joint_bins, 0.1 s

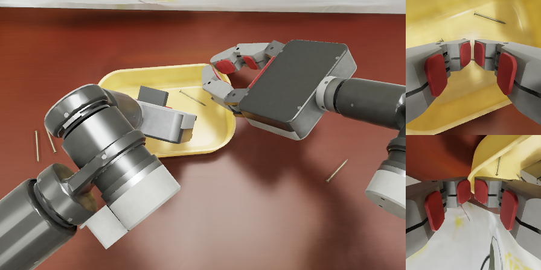R joints -45 114 -144 43 18 -45 7, 633 53 58, 47 52 -71, -74 67 0, 9. L joints -138 -105 144 -60 -22 83 -37, 558 140 13, 28 -16 -95, -34 -94 5, 16. Camera 313 112 769, 27 -5 -96, -6 -100 3

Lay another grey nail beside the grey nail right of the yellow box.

128 128 128 128 128 128 128 22 128 128 128 128 128 128 128 40
